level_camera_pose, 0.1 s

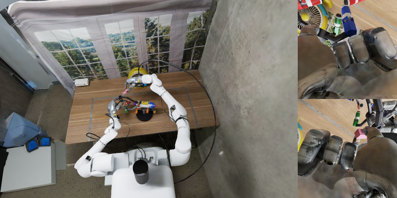R -208 1106 812, -39 84 -38, 44 -19 -88, 14, tips -33 -154 235, -33 -175 236, -11 -149 138, 8 -150 135, 27 -154 126. L -270 1196 762, 48 53 69, -82 0 57, 26, tips -53 149 232, -52 184 233, -27 152 133, -6 155 129, 17 164 122. Camera 1406, -1 84 55, 100 1 0
R448776453461584462544481412014t500500500i500500500m500500500r500500500l500500500 L433799441548553569418500557026t500500500i500500500m500500500r500500500l500500500

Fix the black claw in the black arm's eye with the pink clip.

R448777453461584463544481412000 L432799440548553569418500557000
